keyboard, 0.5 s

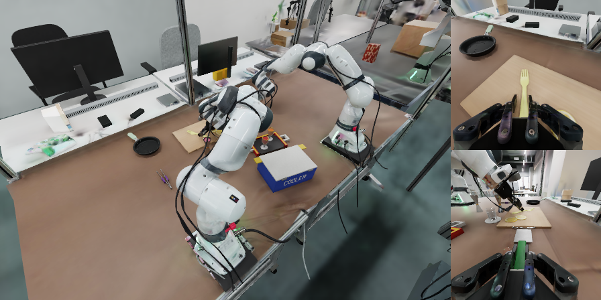R 87 936 1318, -74 39 -55, -60 1 80, 20. L -155 928 1108, -59 77 24, 38 1 92, 28. Camera 964, 0 70 72, 100 0 0

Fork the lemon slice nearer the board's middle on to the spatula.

R> x20
